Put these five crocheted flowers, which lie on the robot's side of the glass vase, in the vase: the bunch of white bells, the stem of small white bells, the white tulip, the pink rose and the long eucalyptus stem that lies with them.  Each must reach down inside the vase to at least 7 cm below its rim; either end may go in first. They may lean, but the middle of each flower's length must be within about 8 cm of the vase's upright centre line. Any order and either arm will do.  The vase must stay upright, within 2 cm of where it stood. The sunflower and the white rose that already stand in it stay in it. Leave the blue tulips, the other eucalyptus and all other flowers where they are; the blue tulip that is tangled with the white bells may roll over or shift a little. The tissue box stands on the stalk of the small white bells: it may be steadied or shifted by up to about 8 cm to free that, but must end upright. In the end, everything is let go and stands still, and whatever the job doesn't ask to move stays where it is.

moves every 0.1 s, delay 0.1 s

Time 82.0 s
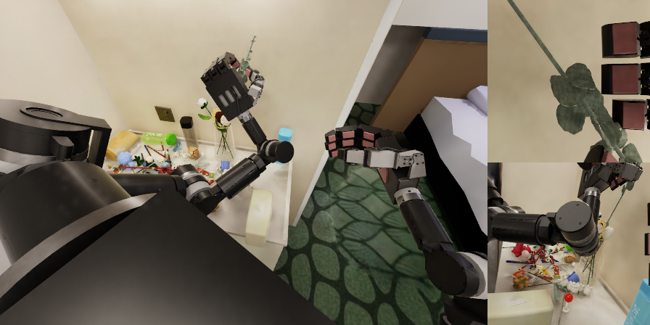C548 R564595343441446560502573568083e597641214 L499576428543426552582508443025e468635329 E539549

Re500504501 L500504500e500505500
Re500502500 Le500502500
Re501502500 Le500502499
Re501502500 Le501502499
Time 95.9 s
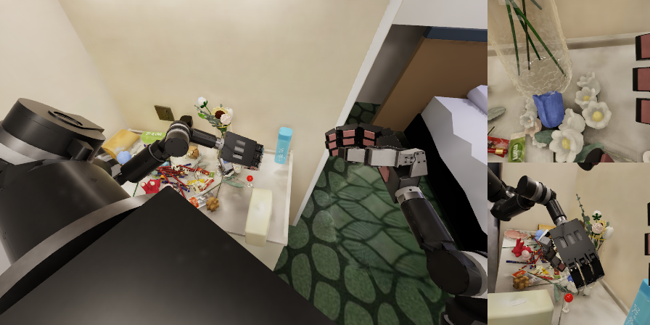C548 R564594343441446560502573568083e597641215 L494669394511591461435477428067e387640351 E539549

L496513514500499500500
L494518519500498500500
L494519518
L495520516499498500500
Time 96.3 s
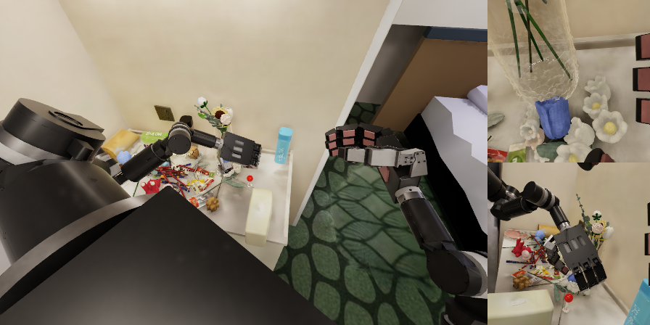C548 R564594343441446560502573568083e597641215 L492676401512591461436477427067e386639351 E539549

L497518509
L499518504
L500516501
L500515500
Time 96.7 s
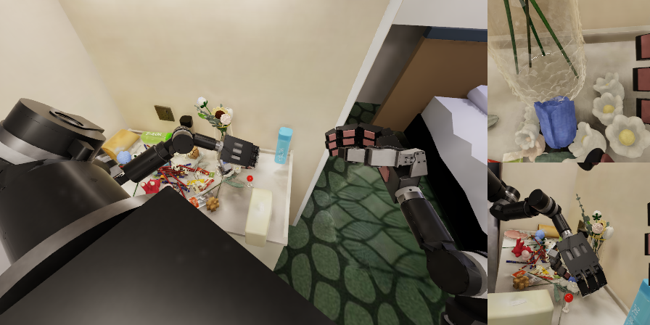C548 R564594343441446560502573568083e597641215 L491683404512591461437477426067e386640350 E539549

L500512500
L500508499
L501505500500500500491
L503503502500500500491
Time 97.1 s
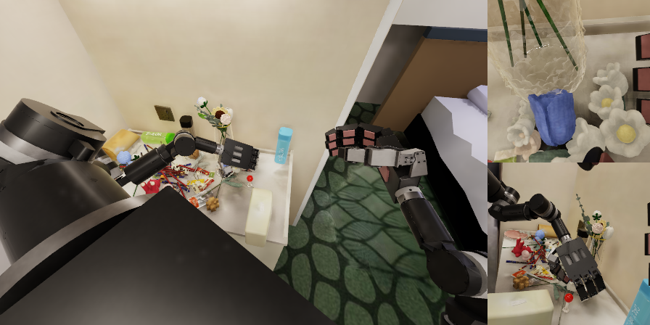C548 R564594343441446560502573568083e597641215 L491687404512591461437477426057e387641349 E539549

L504502504500500500494
L505502504500500500492
L504502503500500500494
L503501502500500500493
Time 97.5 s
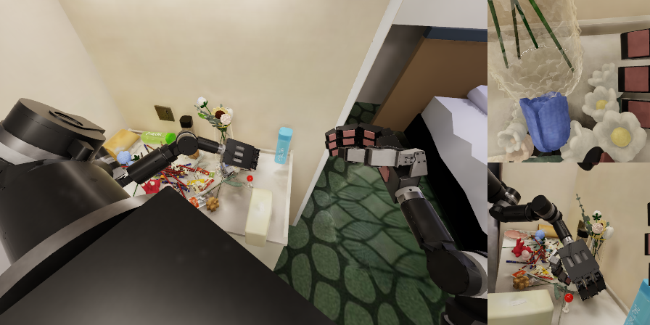C548 R564594343441446560502573568083e597641215 L493688405512591461437477426041e388641350 E539549

L501501501500500500490
L500501500500500500488
hold
hold
